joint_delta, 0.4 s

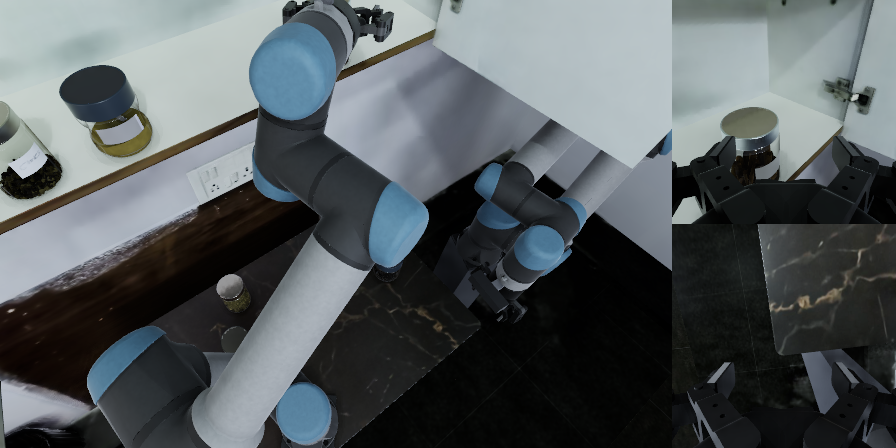R joints -152 -120 127 -98 -90 14, -134 -109 238, 1 1 -100, 97 -25 0, 85. L joints -221 -109 70 -121 -60 -10, 279 2 841, 54 -79 -29, -82 -57 0, 85. Camera -127 409 1151, 39 -37 -84, -69 -72 0

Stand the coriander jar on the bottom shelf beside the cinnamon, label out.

L507510558528400622501
